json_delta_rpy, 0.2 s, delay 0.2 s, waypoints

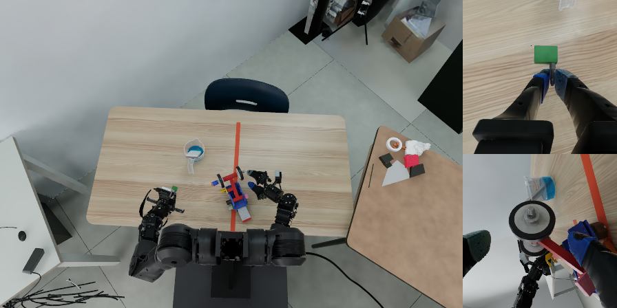R 292 -69 129, 58 77 -26, -28 -10 -95, 82. L 234 263 53, 72 -25 -65, -32 -95 0, 4. Camera -41 -6 1324, 35 1 -94, 2 -100 -1

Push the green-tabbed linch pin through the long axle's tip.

{"right": {"position": {"x": 0.0, "y": 1.2, "z": -0.2}, "rotation": {"roll": -0.1, "pitch": 0.0, "yaw": 0.3}, "grip": 0.89}, "left": {"position": {"x": -10.8, "y": -26.3, "z": 16.3}, "rotation": {"roll": 0.2, "pitch": -2.8, "yaw": -8.6}, "grip": 0.00}}
